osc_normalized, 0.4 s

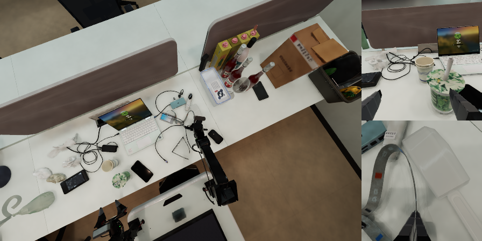R 474 -393 35, 61 -18 -77, -51 -84 -21, 0. L 244 302 154, 100 -1 -5, -1 -100 -4, 88. Camera 414 -252 847, 15 -7 -99, -43 -90 0

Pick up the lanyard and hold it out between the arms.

[0.069, -0.325, 0.155, 0.130, 0.131, -0.034, 1.00, 0.000, 0.000, 0.000, 0.000, 0.000, 0.000, -1.00]
